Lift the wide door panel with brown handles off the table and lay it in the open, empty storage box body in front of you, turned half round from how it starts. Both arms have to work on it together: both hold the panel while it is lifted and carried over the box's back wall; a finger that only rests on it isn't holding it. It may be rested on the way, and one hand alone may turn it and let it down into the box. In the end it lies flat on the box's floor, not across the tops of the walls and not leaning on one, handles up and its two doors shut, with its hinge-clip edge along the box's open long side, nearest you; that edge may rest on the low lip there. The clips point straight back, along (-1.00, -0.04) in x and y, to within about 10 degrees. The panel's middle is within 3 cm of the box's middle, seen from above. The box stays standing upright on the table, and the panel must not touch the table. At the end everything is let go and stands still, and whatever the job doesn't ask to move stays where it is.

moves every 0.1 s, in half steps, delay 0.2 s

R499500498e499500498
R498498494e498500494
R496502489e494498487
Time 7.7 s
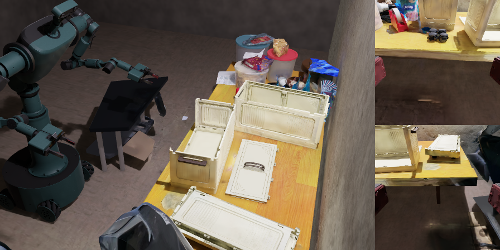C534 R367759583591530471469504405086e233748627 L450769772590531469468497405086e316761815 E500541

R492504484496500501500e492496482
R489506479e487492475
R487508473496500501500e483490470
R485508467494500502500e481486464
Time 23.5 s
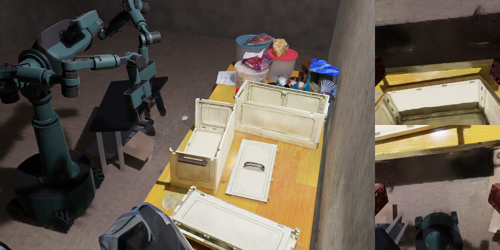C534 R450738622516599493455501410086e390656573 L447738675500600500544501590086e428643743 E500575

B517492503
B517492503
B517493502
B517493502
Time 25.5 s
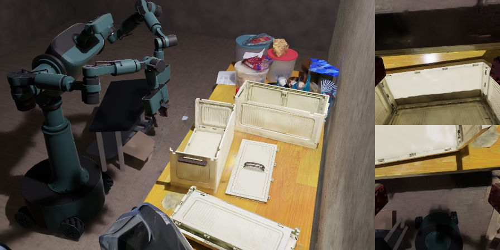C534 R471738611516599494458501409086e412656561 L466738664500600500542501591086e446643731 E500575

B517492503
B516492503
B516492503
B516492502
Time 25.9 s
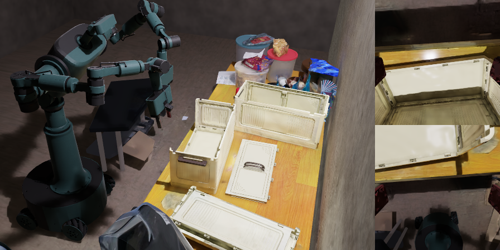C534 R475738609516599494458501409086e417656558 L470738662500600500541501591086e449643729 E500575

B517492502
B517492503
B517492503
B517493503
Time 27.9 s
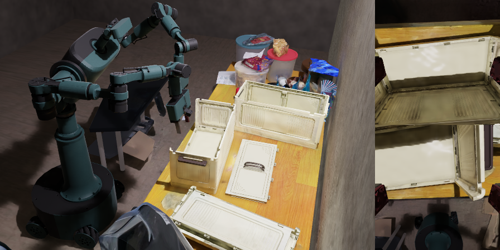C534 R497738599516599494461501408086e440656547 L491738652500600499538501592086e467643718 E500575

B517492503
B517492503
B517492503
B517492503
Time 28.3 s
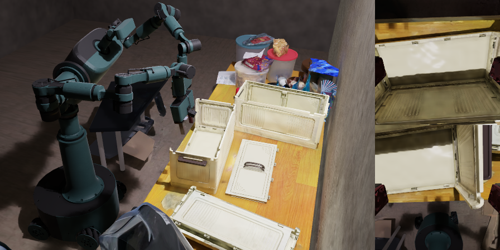C534 R501738597516599494462501408086e445656545 L495738650500600499538501593086e471643716 E500575

B517492503
B517492502
B517492503
B517492503
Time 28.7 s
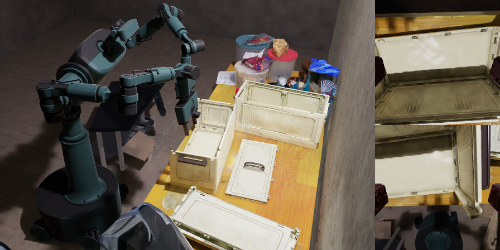C534 R506738595516599494462501407086e449656542 L499738648500600499537501593086e475643714 E500575

B516492503
B516492503
B516493503
B517493503
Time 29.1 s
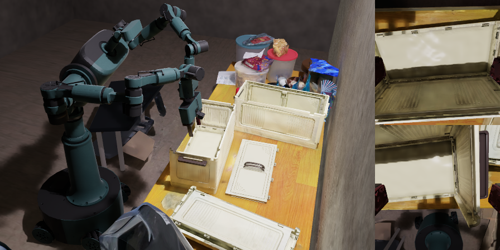C534 R510738593516599494463501407086e454656540 L503738646500600499537501593086e478643712 E500575

B517493503
B517492503
B517492503
B517492503
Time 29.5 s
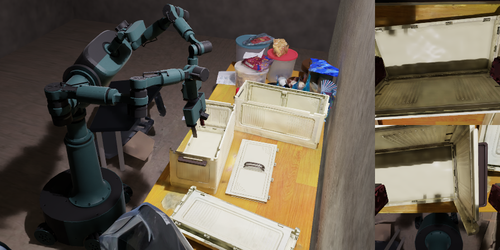C534 R514738592516599494463501407086e459656538 L507738644500600499536501593086e482643710 E500575

B517492503
B517492503
B516492503
B516492502
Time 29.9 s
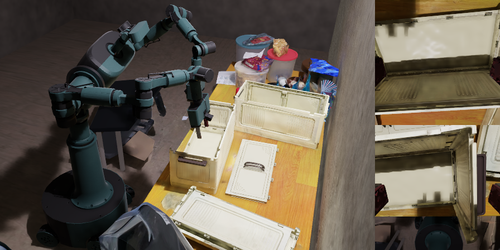C534 R519738590516599495464501407086e463656536 L511738642500600499536501593086e486643708 E500575

B516492503
B517492503
B517492503
B517492503
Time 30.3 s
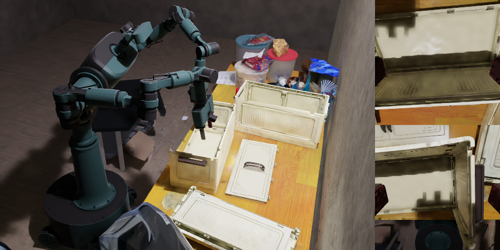C534 R523738588516599495464501407086e468656534 L515738640500600499535501594086e490643706 E500575

B517492503
B517493503
B517493503
B517492503
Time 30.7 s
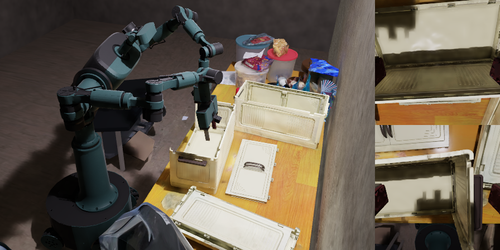C534 R528738586516599495465501406086e473656532 L519738638500600499535501594086e493643704 E500575

B516492503
B516492503
B516492502
B517492503
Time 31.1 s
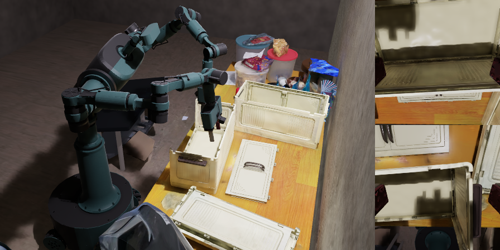C534 R532738584516599495465501406086e478656530 L523738637500600499534501594086e497643702 E500575

B517492503
B517492503
B517492503
B517492503
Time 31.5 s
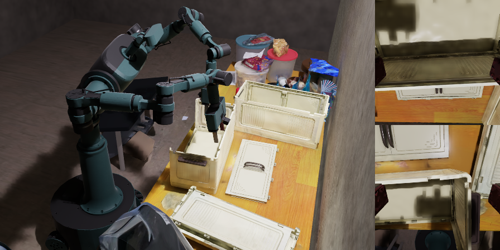C534 R536738582516599495466501406086e482656528 L527738635500600499534501594086e501643700 E500575

B517492503
B517492503
B516493503
B516493503
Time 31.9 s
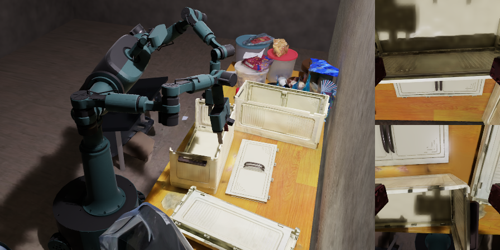C534 R541738581516599495466501406086e487656525 L532738633500600499533501594086e505643698 E500575

B516493503
B517492503
B517492503
B517492503
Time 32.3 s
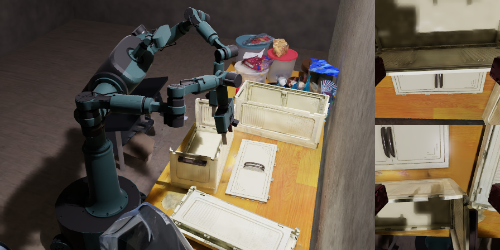C534 R545738579517599495467501406086e492656524 L536738632500600499533501595086e508643696 E500575

B517492502
B516492502
B516492503
B516492503
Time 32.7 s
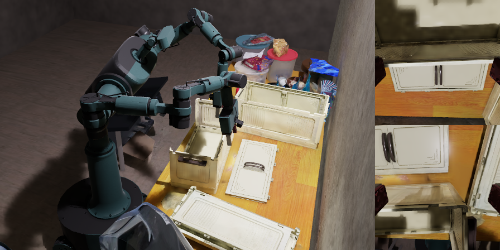C534 R550738577517599495467501405086e497656522 L540738630500600499532501595086e512643694 E500575

B517492503
B517492503
B517492503
B517492503
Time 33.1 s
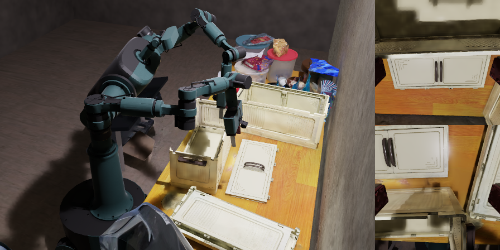C534 R554738576517599495468501405086e501656520 L544738628500600499532501595086e516643693 E500575

B517492503
B517492503
B517492503
B516493503
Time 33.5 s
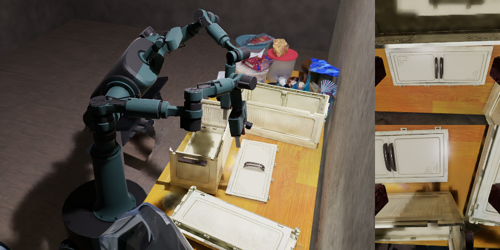C534 R559738574517599495468501405086e506656518 L548738626500600499531501595086e520643691 E500575

B516493503
B516493503
B516492503
B517492503
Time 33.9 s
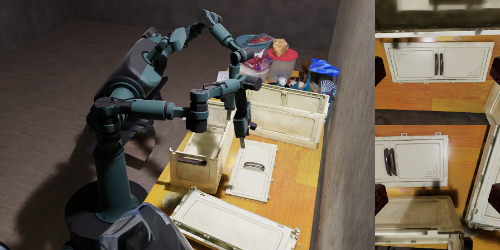C534 R563738573517599495469501405086e511656516 L552738625500600499530501595086e524643689 E500575

B517492503
B517492503
B517492503
B517492503
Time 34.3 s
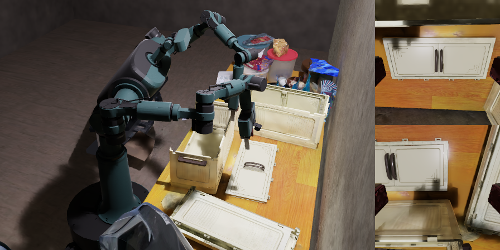C534 R568738571517599496470501405086e516656514 L557738623500600499530501595086e528643687 E500575

B517492503
B516492503
B516492502
B516492502
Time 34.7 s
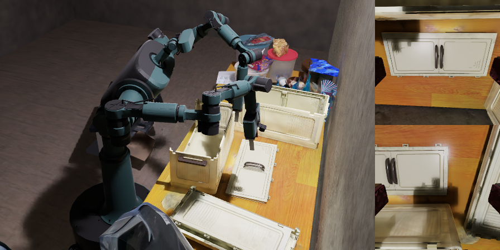C534 R572738570517599496470501405086e521656512 L561738622500600499529501596086e532643685 E500575

B517492503
B517492503
B517492503
B517492503
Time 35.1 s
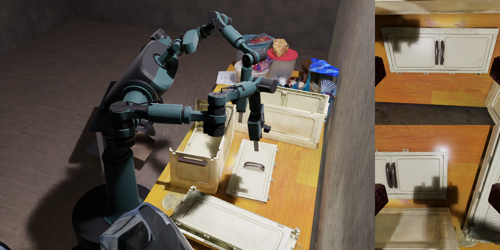C534 R577738568517599496471501404086e525656510 L565738620500600499529501596086e535643684 E500575

B516492503
B516493503
B516493503
B517493503
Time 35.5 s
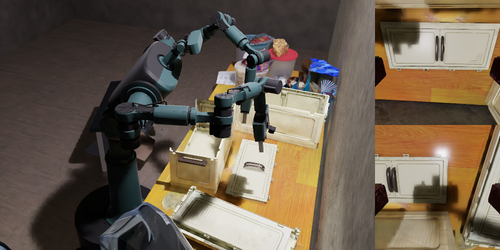C534 R581738566517599496471501404086e530656509 L569738618500600499528501596086e539643682 E500575

B517492503
B517492503
B517492503
B517492503
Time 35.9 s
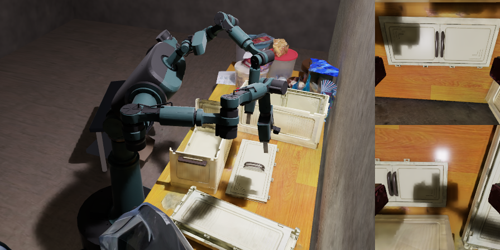C534 R586738565517599496472501404086e535656507 L574738617500600499528501596086e543643680 E500575

B512494502
B507496501
hold
hold
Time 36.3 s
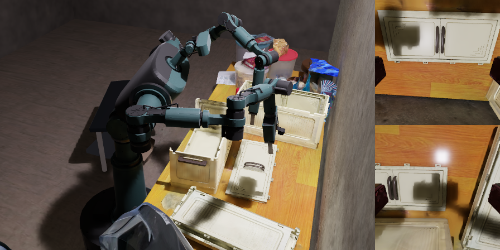C534 R590738564517599496472501404086e539656505 L578738615500600499527501596086e547643679 E500575

hold
hold
R502512498500500502461 L504510500502500500475
R506522497500502502461 L508522501502500500475
R512550497500502500477e504506514 L514548502500502500490
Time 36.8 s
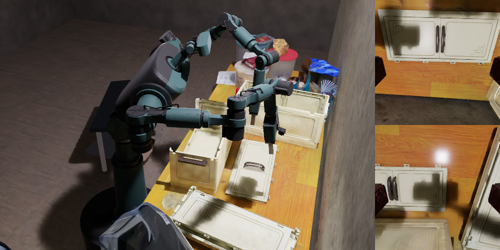C534 R590739563517599496472501404078e540656505 L578738615500600500527500596079e547644678 E500575

R517572494500502500494e504512520 L521568504
R519590492 L521588504
R519604492 L523600504500502500500
R511610495 L515604504
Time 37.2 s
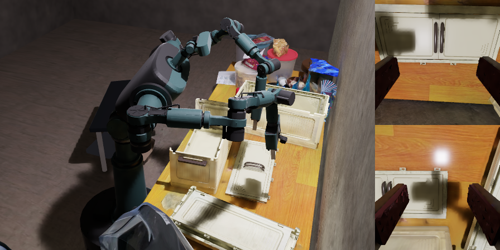C534 R594751562516599496471501404049e541660508 L582750616500600500528500596063e550650677 E500575

R508610497e510548531 L506606503
R502610498e508548533 L502606500
R500608500 L500606500
R498598500 L496596500
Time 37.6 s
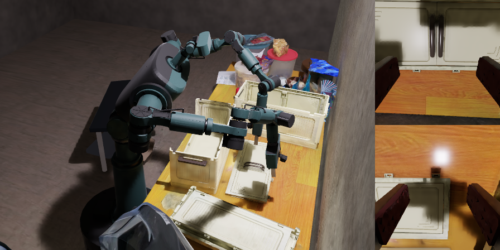C534 R596777561516599496471501404048e544674513 L585775616500600500529500596062e554666673 E500575

R498586500 L496584500
R498558500 L498556500
R496536500 L496534502
R500516500 L498516500
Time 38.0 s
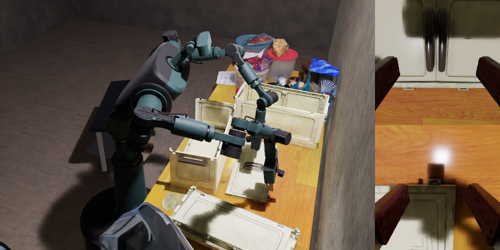C534 R596794561516599496470500404048e545684516 L585791617500600500529500596062e555677670 E500575

L500504498
hold
hold
hold
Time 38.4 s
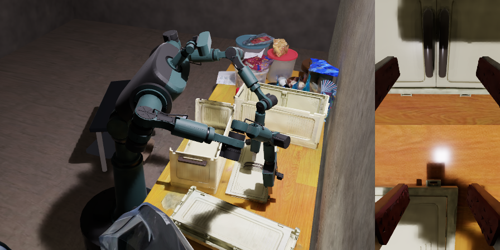C534 R596797561516599496470501404048e545687517 L585794616500600500529500596062e555680669 E500575

hold
R502514502498502500500 L498514500502502500500
R504530504 L498530498
R503548508 L496548496
R505560508 L496560496
R501552506 L496554498
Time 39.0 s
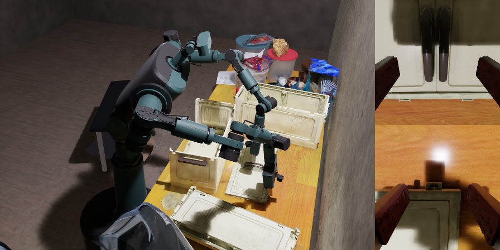C534 R597802562516599495470500405048e544691519 L585798616500600501530499596062e555684668 E500575

R498540502 L496542498
R498530502 L498532500
R496526502 L498528500
R496516502 L498518500
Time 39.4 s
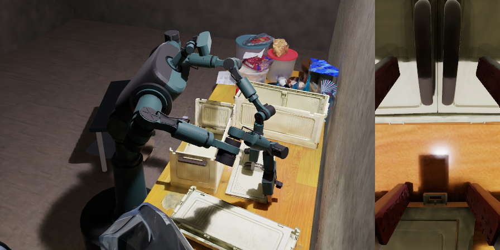C534 R597812562516599494470499405048e543699524 L585808616500600501530499595062e553693666 E500575

R494508501 L498508500
R498502500
hold
hold
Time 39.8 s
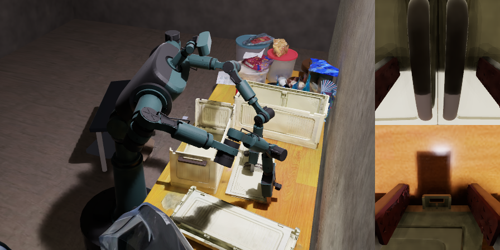C534 R597815563516599495470500405048e542701525 L585812616500600501530499595062e553696666 E500575

hold
R498502500500500498461 L500500500500502500460
R498502500500500498461 L500500500500502500460
R500500500500500500476 L500500500500500500460
R500500500500500500488 L500500500500500500463
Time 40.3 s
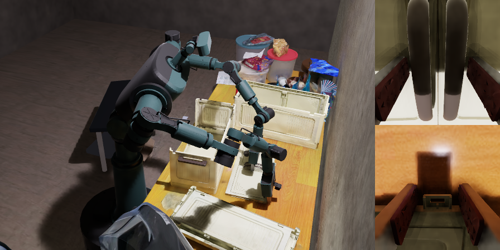C534 R597815563517598494470500405027e542701525 L585812616500600501530499595042e553696666 E500575

R498502500500500500487 L500502500500500500463
R500500500500500500487 L500500500500500500463
hold
hold
